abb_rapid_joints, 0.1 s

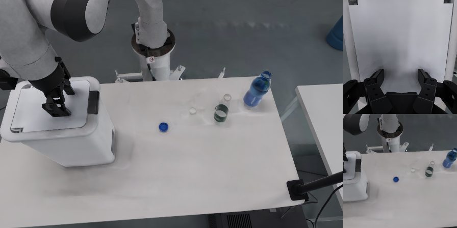R joints 1 18 -44 -93 13 105 15, 504 -382 352, 0 1 -100, -96 27 0, 60. Camera 898 -223 881, -44 16 -88, 33 94 1
MoveAbsJ [0.9,17.8,-44.4,-92.6,13.5,104.9,14.8], vmax, fine, tool0;
g_MoveTo 60.2;

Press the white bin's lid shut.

MoveAbsJ [0.6,17.7,-44.6,-89.5,12.6,101.7,14.6], vmax, fine, tool0;
g_MoveTo 60.4;
